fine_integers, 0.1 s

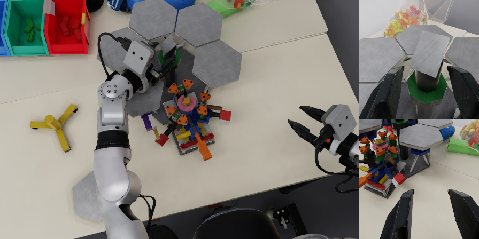R 265 -227 206, 77 51 -38, 55 -84 0, 37. L 478 18 199, 61 -75 -26, -78 -63 0, 47. Camera 83 70 929, 30 -7 -95, -22 -98 0
26495,-22672,20607,-22693,-6789,-15280,3680,47835,1809,19861,19381,-9313,14864,4704

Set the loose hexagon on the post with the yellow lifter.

26500,-22679,20602,-22695,-6805,-15276,3598,45909,3596,20406,19440,-9134,14833,4724
